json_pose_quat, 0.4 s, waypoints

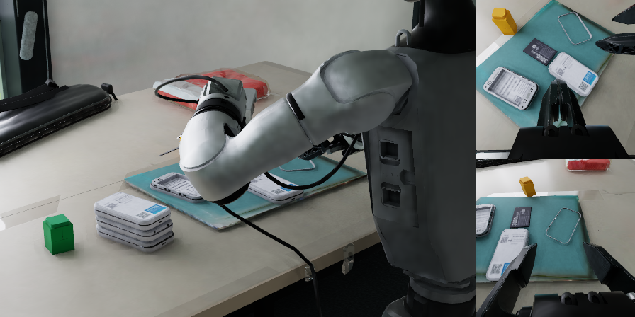R 281 -90 55, 82 1 -57, 1 -100 -1, 72. L 298 56 59, 44 -58 -69, -78 -63 3, 0. Camera -626 849 550, 71 -60 -37, -65 -76 0
{"right": {"position": [0.281, -0.090, 0.055], "rotation": [0.006, -0.885, -0.001, -0.466], "gripper": 0.072}, "left": {"position": [0.298, 0.056, 0.059], "rotation": [0.182, 0.832, -0.393, 0.348], "gripper": 0.000}}

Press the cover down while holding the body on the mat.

{"right": {"position": [0.271, -0.037, 0.051], "rotation": [-0.001, -0.882, -0.003, -0.472]}, "left": {"position": [0.313, 0.071, 0.068], "rotation": [0.210, 0.803, -0.448, 0.332]}}
